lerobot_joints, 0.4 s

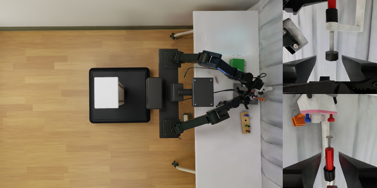R joints 24 141 68 67 -1 2, 542 4 159, 90 43 -8, -43 90 0, 35. L joints -21 118 74 32 16 2, 543 4 289, 80 -57 -18, 58 82 0, 60. Camera -266 -50 1983, 2 2 -100, 100 1 2
{"right_j1.pos": 24.1, "right_j2.pos": 140.7, "right_j3.pos": 68.1, "right_j4.pos": 67.4, "right_j5.pos": -1.4, "right_j6.pos": 1.6, "right_grip.pos": 42, "left_j1.pos": -20.8, "left_j2.pos": 117.6, "left_j3.pos": 74.3, "left_j4.pos": 32.2, "left_j5.pos": 15.9, "left_j6.pos": 2.4, "left_grip.pos": 71}

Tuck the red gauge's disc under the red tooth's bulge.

{"right_j1.pos": 17.5, "right_j2.pos": 136.8, "right_j3.pos": 59.4, "right_j4.pos": 73.1, "right_j5.pos": -15.1, "right_j6.pos": 0.7, "right_grip.pos": 43, "left_j1.pos": -20.8, "left_j2.pos": 117.6, "left_j3.pos": 74.3, "left_j4.pos": 32.2, "left_j5.pos": 15.4, "left_j6.pos": 2.4, "left_grip.pos": 71}
